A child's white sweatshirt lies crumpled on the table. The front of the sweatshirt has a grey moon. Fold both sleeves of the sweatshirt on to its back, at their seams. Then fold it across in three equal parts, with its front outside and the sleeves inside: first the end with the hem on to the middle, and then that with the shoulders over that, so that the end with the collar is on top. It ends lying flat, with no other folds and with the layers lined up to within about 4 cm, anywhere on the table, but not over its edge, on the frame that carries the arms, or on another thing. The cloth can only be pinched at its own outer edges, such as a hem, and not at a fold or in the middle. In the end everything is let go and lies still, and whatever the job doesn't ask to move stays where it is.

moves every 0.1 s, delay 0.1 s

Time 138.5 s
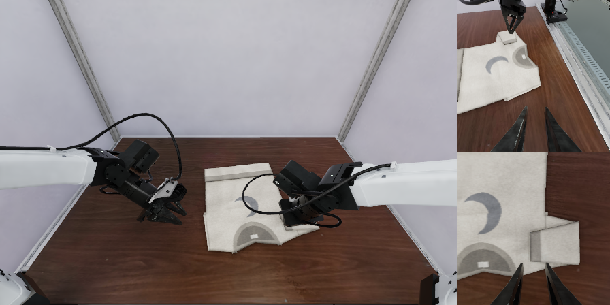C539 R547629336495592538599499514032 L471615325574565482478498403026

R499498501
hold
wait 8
R498513504
R497528508
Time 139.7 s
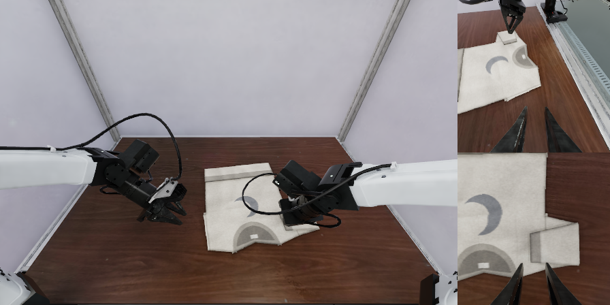C539 R547629336495592539599499514033 L471615325574565482478498403026

R498535508
R500540504
R502529502
R500517503
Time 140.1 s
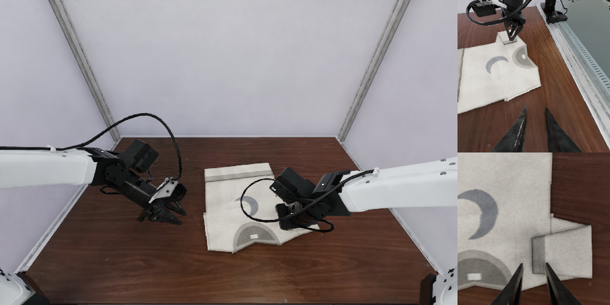C539 R546636338495592539599499515033 L471615325574565482478498403026

R501510502499500500493
R503510500498500499493
R505511498497500498489
R505512498497500498494
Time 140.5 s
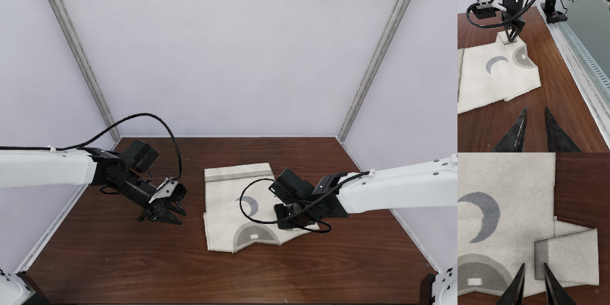C539 R544637339493591541599501516025 L471615325574565482478498403026

R505511498497500498491
R504509497498500499494
R501504498499500500491
R500501499500500500494
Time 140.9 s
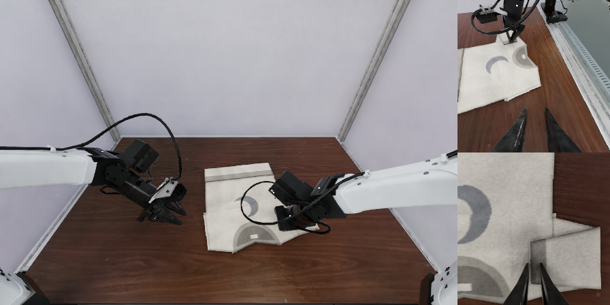C539 R546640339494592539599500515015 L471615325574565482478498403026

R500501498499500500486
R501501498499500499488
R501502498499500499490
R501501498499500499490
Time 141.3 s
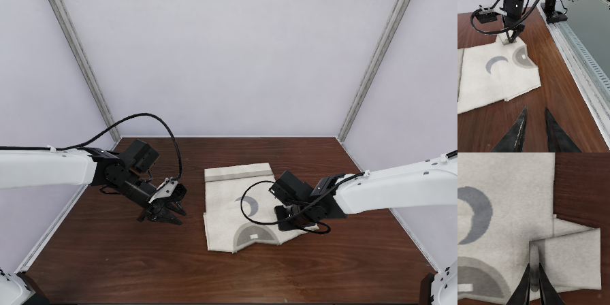C539 R545640339494592539599500515011 L471615325574565482478498403026

R501501498499500499490
R501501498
R501501498
R501501498
R501501498
R501501499
hold
R504487500499500503490
R506473500499500506490
R511457501499500511490
R514444504500500515490
R520437507502499519490
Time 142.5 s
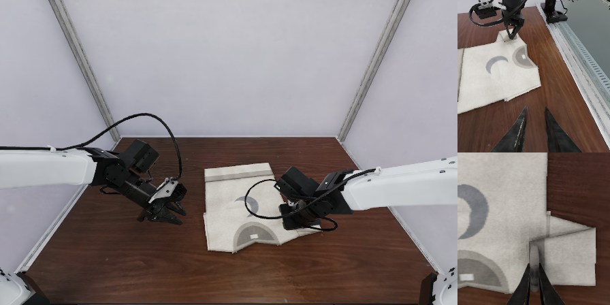C539 R549635338492593535599504514011 L471615325574565482478498403026

R526440507501498520490
R532450506500497522490
R535458504500496523490
R535469502500494524490
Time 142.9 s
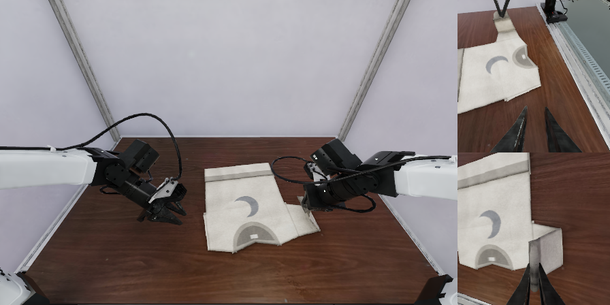C539 R560619341476591535597522508011 L471615325574565482478498403026

R534479500500492524490
R529490500501491525490
R526496500502490525490
R522504501504490524490
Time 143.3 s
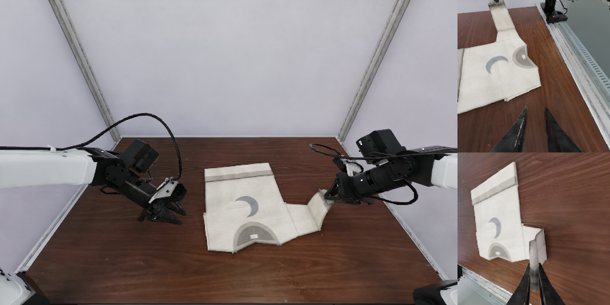C539 R575616343459586532591542502011 L471615325574565482478498403026

R520510503505490523490
R517513504507491519490
R516512506509492515490
R514509509511493511490
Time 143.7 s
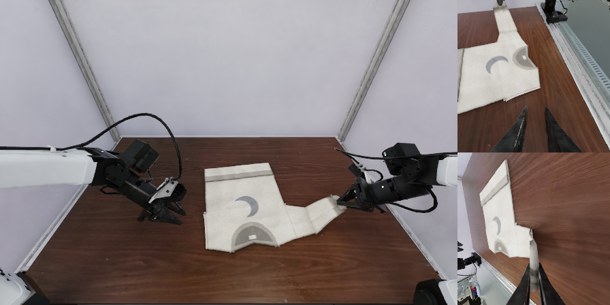C539 R585623343443578526581559499011 L471615325574565482478498403026

R513508511512494509490
R507503510512495506518
R502497508511495504518
R498492508511496502534
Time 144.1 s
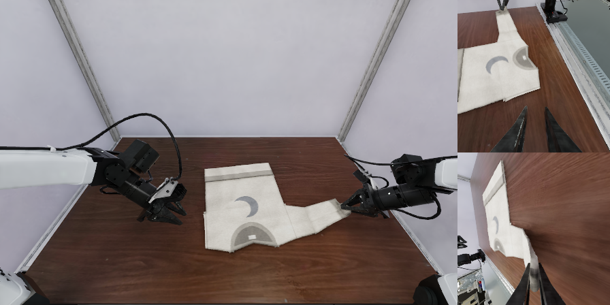C539 R590628343437573526576565501019 L471615325574565482478498403026

R497491508510497502520
R498491508509498502512
R498492507508498502500
R498492506507498502500
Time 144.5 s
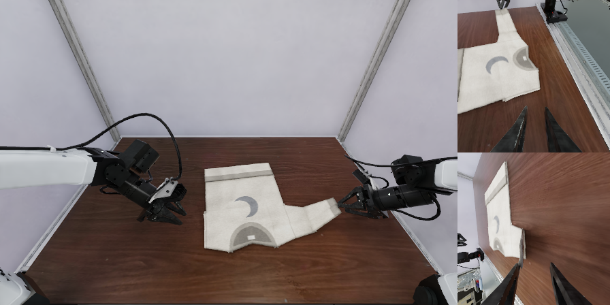C539 R590628344436572528575566505046 L471615325574565482478498403026

R499493505505499501500
R500495503503500500500
R500496502
R501498501
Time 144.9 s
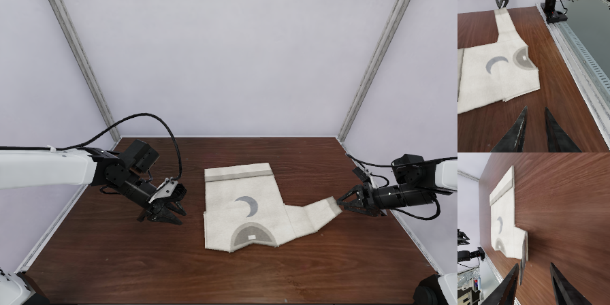C539 R589626345434569530574566509046 L471615325574565482478498403026

hold
hold
hold
hold
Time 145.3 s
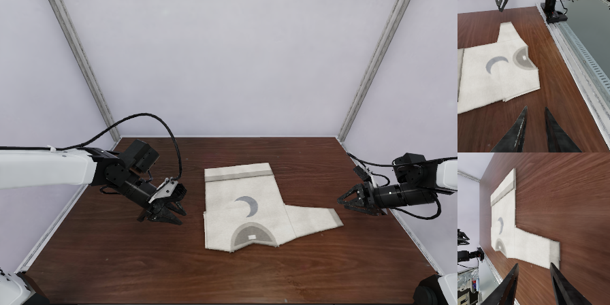C539 R589625345435569531574566510046 L471615325574565482478498403026

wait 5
R501490494502495499500 L497494500
R501479489504490498500 L494488501
R494474484508482497500 L497487499
R487469486514475495500 L500487498
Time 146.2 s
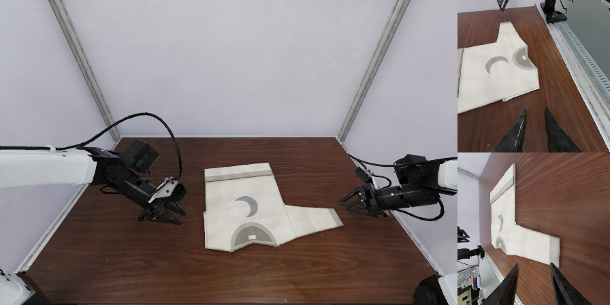C539 R589625343434570528574566511046 L471614324574565481478497403026

R477474487518469495495 L504491496501499500500
R470481485518466496495 L508495495
R465487486519464497495 L513498494
R465489488520465498500 L516502495501498501500
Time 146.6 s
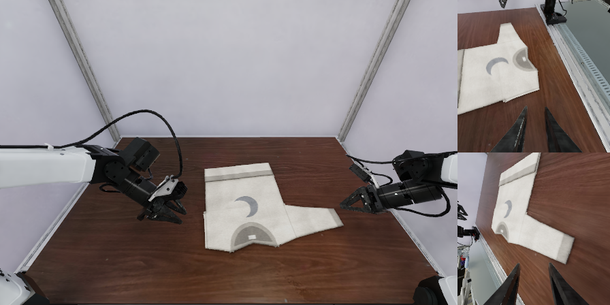C539 R584620338431570519571559538041 L472613324574565481477497403026

R466491491521466499500 L516507496501497501500
R466493493522466500500 L515511496501496502500
R465496493522466501495 L515516496501495502500
R465500494521466502495 L515519495500495503500
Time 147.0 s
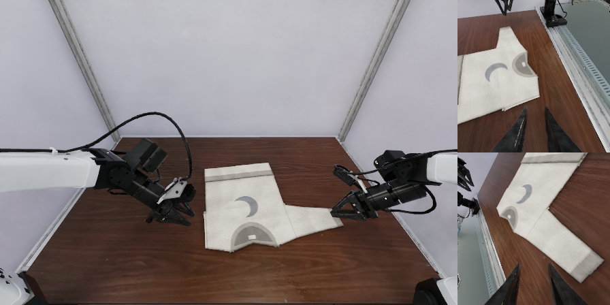C539 R574620333428569507554550568040 L478613322574564482477499403026

R465503494520467503494 L515521496500495502500
R466505495520467504500 L515522498500495502500
R466506497522467505500 L515523498500495502500
R466506498522467506500 L516522498500495501500
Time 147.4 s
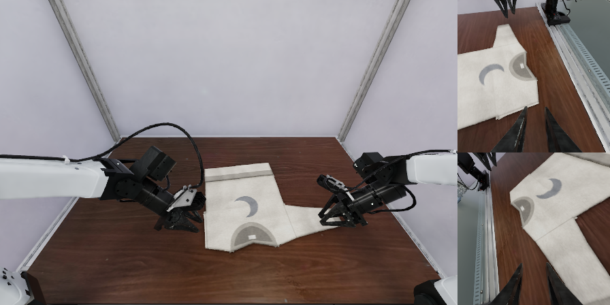C539 R565623329427568494529539588034 L483618320574565483479498402026

R467507499522468507500 L515521498500495501500
R468506500521470508500 L514521498500494500500
R469506502521471509494 L514521499500494500500
R469506503521471509494 L513521499501494500500
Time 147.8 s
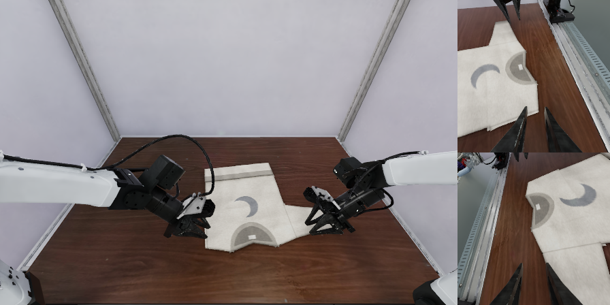C539 R556627325428567482499525597033 L488623319574565484481498402026

R470508503520471510495 L512522500501495499500
R471510502519471510500 L511522500501495499500
R479505504515479509500 L507516501501495499500
R486500505511487507500 L504510502501496499500
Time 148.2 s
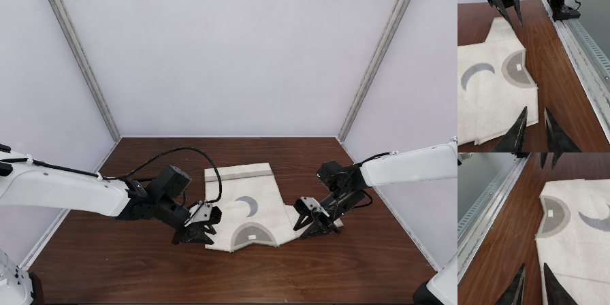C539 R549632323430566472472511595027 L492629318575565486484497401026

R491494507507493506500 L502504502501497499500
R492493507505496505500 L500503502
R493493506503497505500 L499504501
R493493506503497504500 L498505500
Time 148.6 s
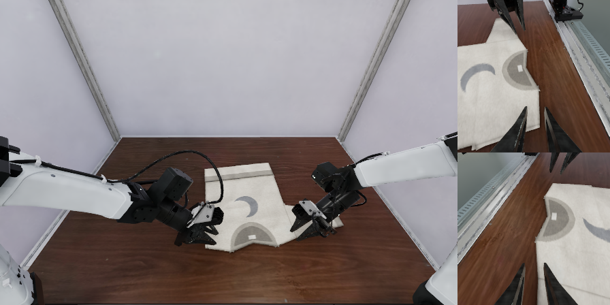C539 R548633323430565471465504594027 L493629319576564487485498401026

R494494505502498503500 L498505500
R496497502 L498505500
R498499498 L499503500
R499501497
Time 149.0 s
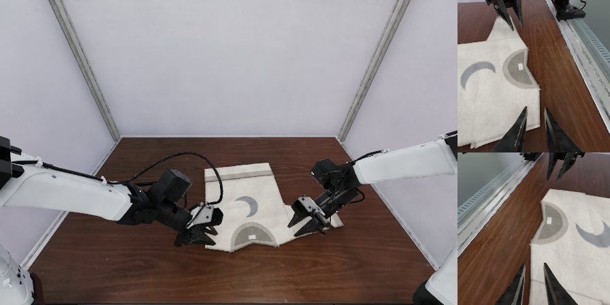C539 R546631325428564472464500593027 L492630319576564488487498401026

R500501498
hold
hold
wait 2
R493512497 L509512496
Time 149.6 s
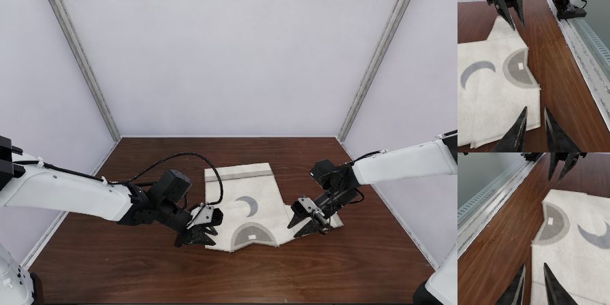C539 R546632325428563471463501593027 L492630319576565489487498401026

R485525495 L518525493
R485530495 L517530493
R491531495 L512526497
R498521499500503500500 L507509505502498498500
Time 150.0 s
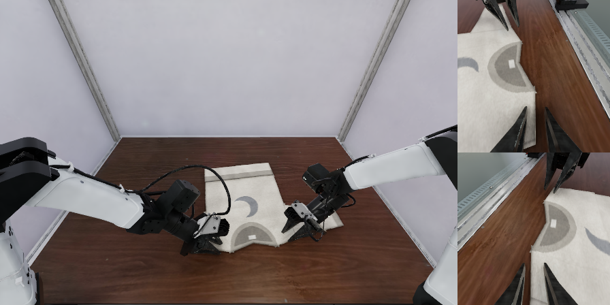C539 R542637323429563469461502592027 L496638315574566486484496401026

R501512502501503500500 L502504506502498499500
R502507500501503500495 L499504504
R503506498500502500495 L497504503
R504506496499502499493 L497504503500498502492
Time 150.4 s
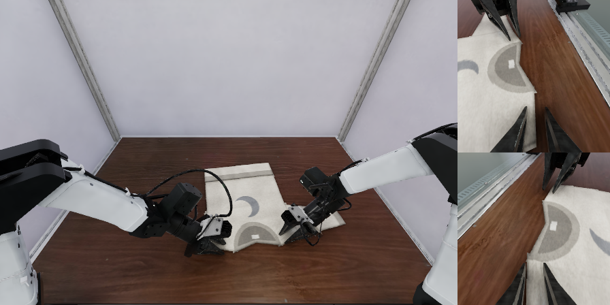C539 R541640324429563470461500592024 L498639316576564487485499401026

R504506495498502499495 L496504503499498502492
R504505496498502499493 L497504502499498502490
R504505497499501498495 L497504500499499502495
R504505498499501498492 L497504500499499502493
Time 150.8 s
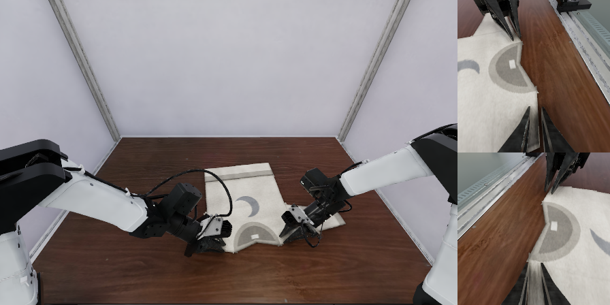C539 R541640323427562470462500593017 L498639316576564488485499401015

R504505499500501497494 L497504500499499501495
R504505499500501497486 L497504500499499501486
R504505500500500497488 L497505499499500501488
R504505500501500497490 L497504500499500502489
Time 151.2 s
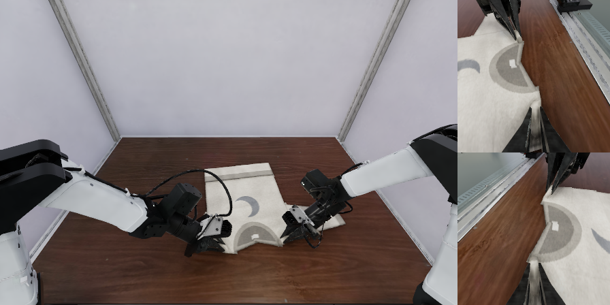C539 R541640323427561470463501593012 L498639316576564489486499401012

R504505500501500497490 L497504500499500502489
R503504500501500497490 L497504499499500502489
R503504500 L497504499
R503504500 L497504499
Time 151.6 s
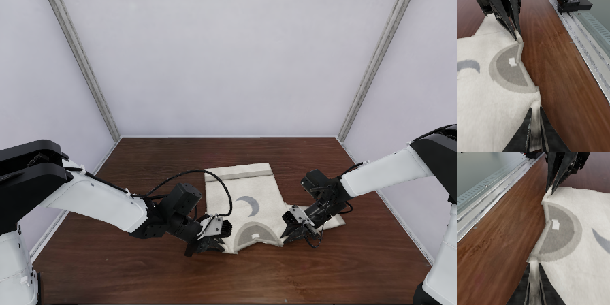C539 R541640323427561470463501593012 L498639317576564489486499401011

R503504500 L497504499
R503504500 L497504499
R503504500 L497503499
R503504500 L498503499
R503504500 L498502500
R503504500 L498502500
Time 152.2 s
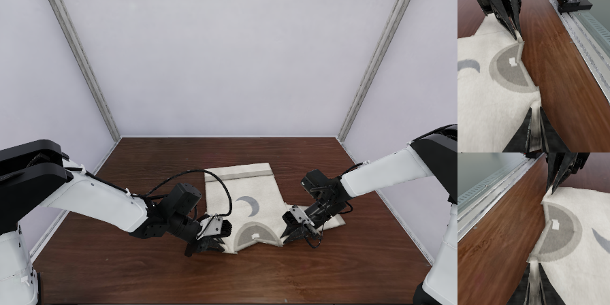C539 R541640323427561470463501593011 L498639317576564489486499401011

R503504500 L498502500
R503504500 L499502499
R503504500 L499502499
R503504500 L499502499
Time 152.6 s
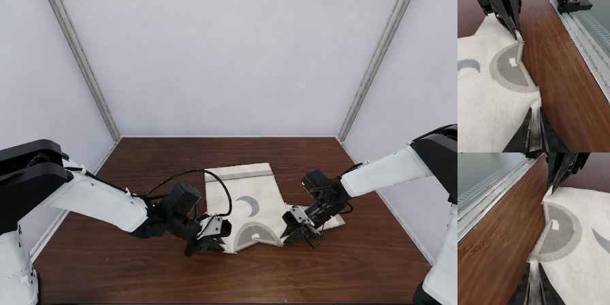C539 R541640323427561470463501593011 L498639317576564488486499401011

R503504500 L499502499
R503504500 L499502499
R503504500 L499502499
R503504500 L499502499
R502486502498502502490 L497484501498499496490
R501468504496504507490 L494466504497497491490
R500449507494506511490 L490448507496495487490
R496433510494508516490 L491431510497494482490
R488415514495510519490 L496411515499494478490
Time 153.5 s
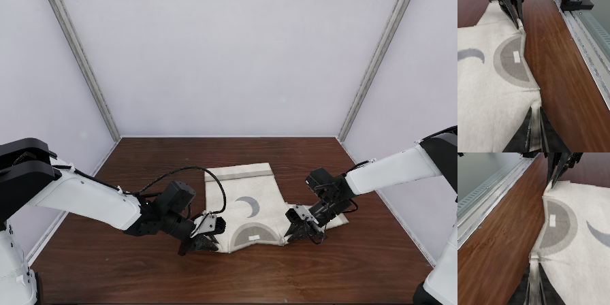C539 R544637323427562472467505594011 L492638317575565489491493401011

R482403518496512521490 L500397519501493475490
R481397521495514520490 L495394520501493477490
R482395521494515520490 L492395520500493480490
R484397520493513516490 L490396521500496483490
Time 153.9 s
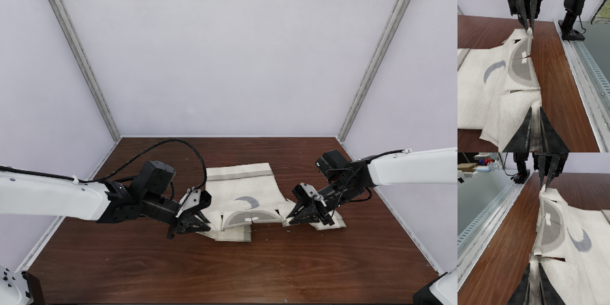C539 R542617327418554481479503598011 L488617323584555496500492400011

R485400519493510513490 L489395522500499486490
R486400518493507511490 L487396519500502488490
R487400514493505510490 L485398515500504490490
R488402509493503509490 L485400510501506490490
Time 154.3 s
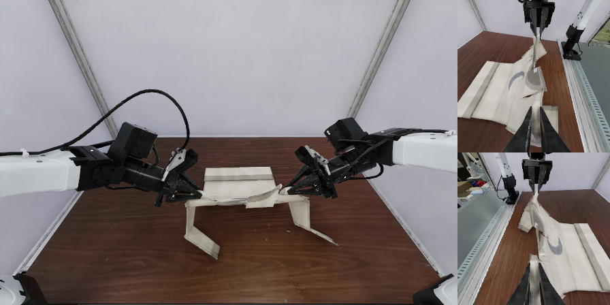C539 R538593335413548490492506599011 L483594332587550501508488401011

R488404506494502508490 L484402507502507491490
R488410503494500507490 L486408505502508492490
R487418502492499506490 L487416505501508493490
R488423501492498506490 L488420503501507493490
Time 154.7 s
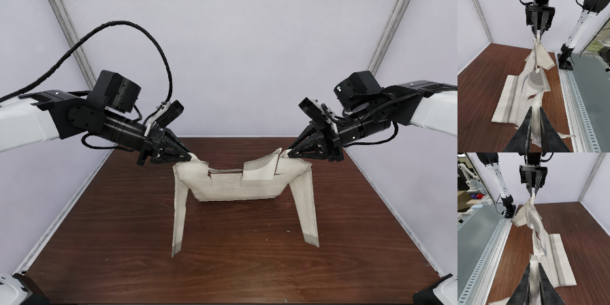C539 R535568341411546494497506600011 L479569339588547499506486401011

R488424499493498506490 L488419501502507493490
R489422497494498506490 L488415500503507492490
R489421496495498506490 L488414500504507492490
R492442492495497505490 L490436494504506492490
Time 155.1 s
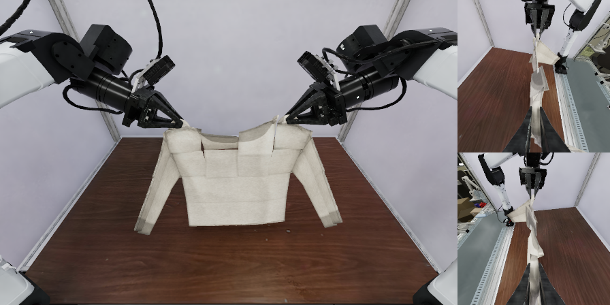C539 R531548346411545495499509600011 L476550344588547495504483402011

R495465486495496505490 L493458487503506492490
R498485481493496504490 L496476481502506493490
R498486483496496504490 L499474485506505492490
R499484487499497506490 L500472491509503491490
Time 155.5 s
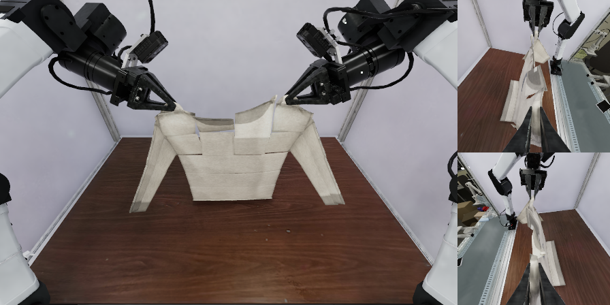C539 R530541346411545493499513599011 L474544344588547490502477403011

R500483489500497506490 L500471493511503491490
R499482491501497506490 L500473494511502492490
R500483491502497506490 L500474495511502492490
R500484493502498505490 L500479496509501494490
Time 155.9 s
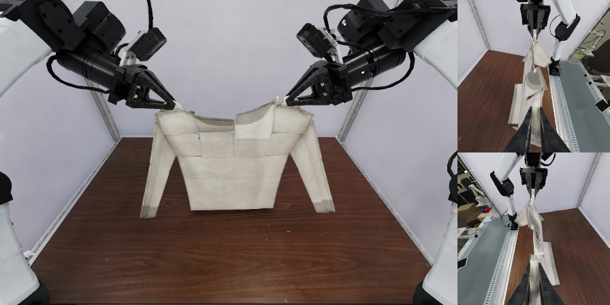C539 R530540345411544491498516599011 L474541343589545490499479402011

R499490496502498504490 L500485498507501495490
R500493498502499503490 L501493501504500497490
R500494498 L501500503
R500495499 L502504504
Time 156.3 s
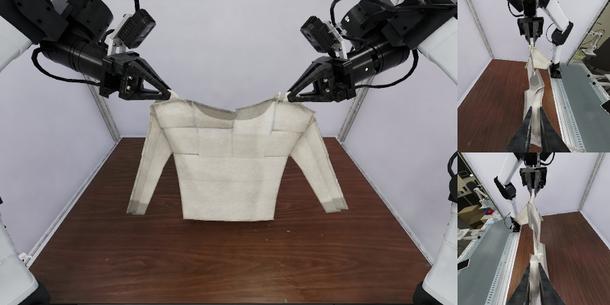C539 R530538344409541489496516599011 L474535341591541493497488401011

R500496499 L501506503497500501490
L501507502496500501490
L501507501496500501490
R499503502 L501507501496500502490
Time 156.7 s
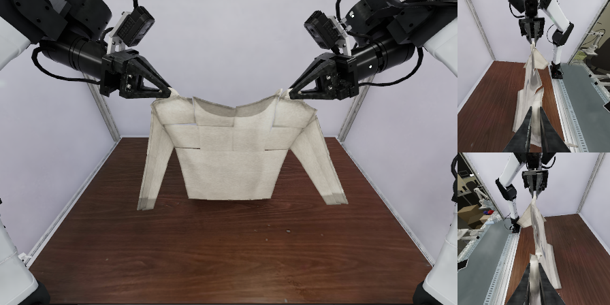C539 R530536343409540490496513599011 L474535342591541493497489401011

R499504502 L501505501497500502490
R499504501 L500503501
R499504501 L500502501
R500503500
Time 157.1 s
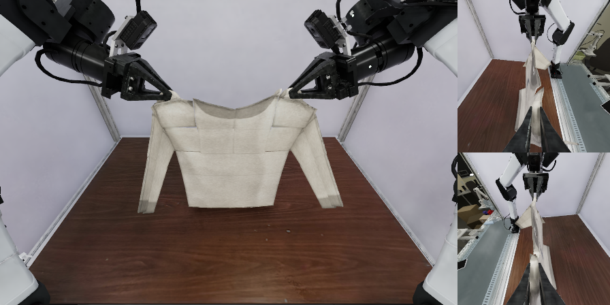C539 R530536343409540491496513599011 L474537342591541492497486401011

R500502500
hold
hold
hold
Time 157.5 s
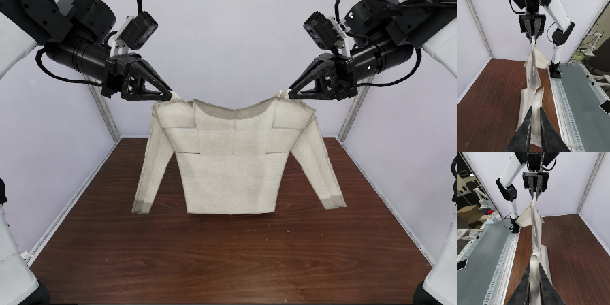C539 R530536343409540490496513599011 L474536342591542491497485401011

hold
hold
hold
hold
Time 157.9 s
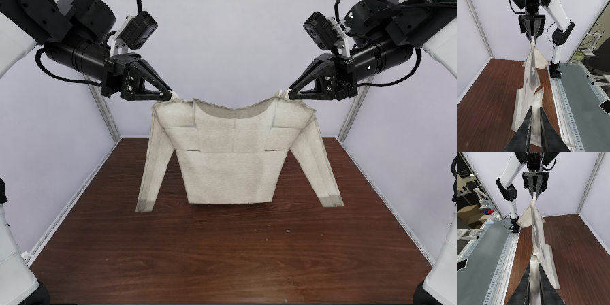C539 R530536343409540490496513599011 L474536342591542491497485401011

hold
hold
hold
hold
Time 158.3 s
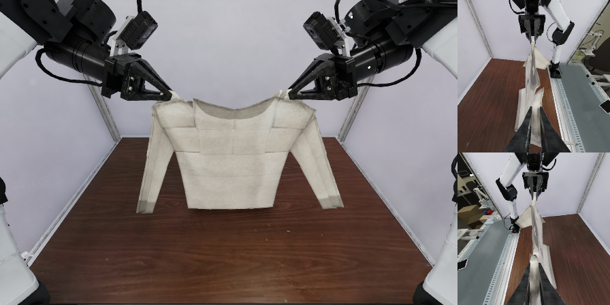C539 R530536343409540490496513599011 L474536342591542491497486401011

hold
hold
hold
hold
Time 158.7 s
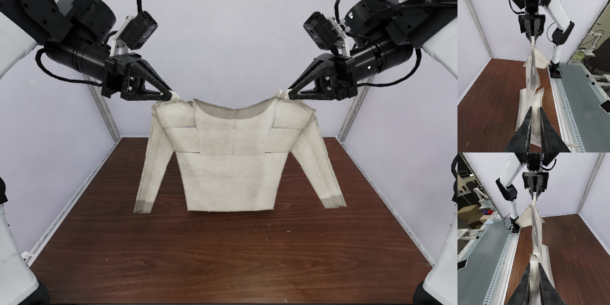C539 R530536343409540490496513599011 L474536342591542491497486401011

hold
hold
hold
hold
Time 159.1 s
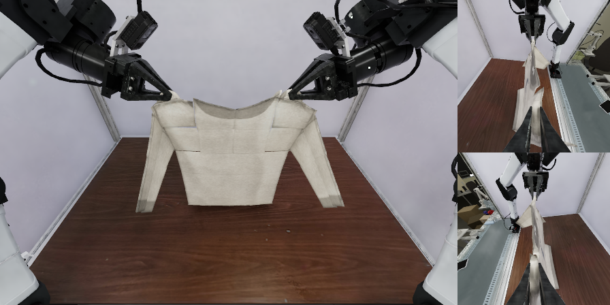C539 R530537343409540490496514599011 L474536342591542491497486401011

hold
hold
hold
hold
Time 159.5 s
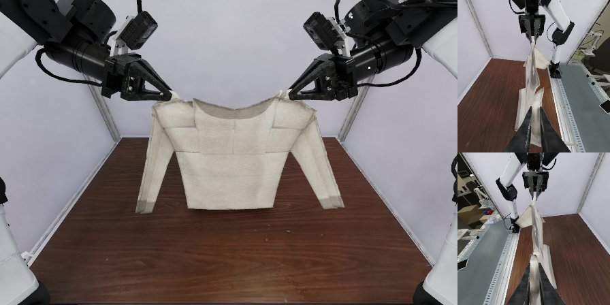C539 R530537343409540490496514599011 L474536342591542491497486401011

hold
hold
hold
hold
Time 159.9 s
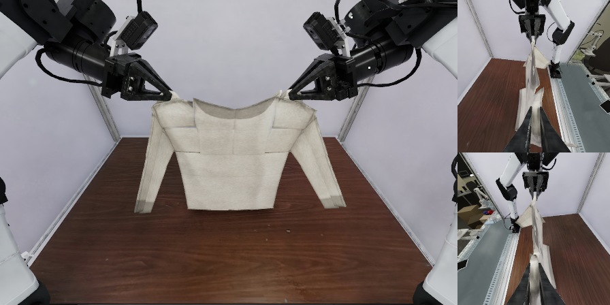C539 R530537343409540490496514599011 L474537342590542491497486401011

hold
hold
hold
hold
